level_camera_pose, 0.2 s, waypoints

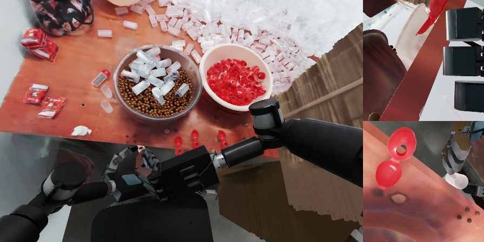R 52 547 36, -3 82 57, 98 14 -16, 86, tips -112 -50 140, -138 -147 138, -114 -168 137, -89 -188 130. L -61 636 97, 36 -36 86, 91 32 -25, 22, tips -110 68 130, -102 104 125, -71 113 124, -48 131 116. Camera 585, 13 94 32, 99 -13 0
R513637259497582557598514484086t500500500i500500500m500500500r500500500 L485659274536464586591532475022t500500500i500500500m500500500r500500500

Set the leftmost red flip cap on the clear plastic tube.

R518636265501579562599507491086t499500500i499499500r499499500
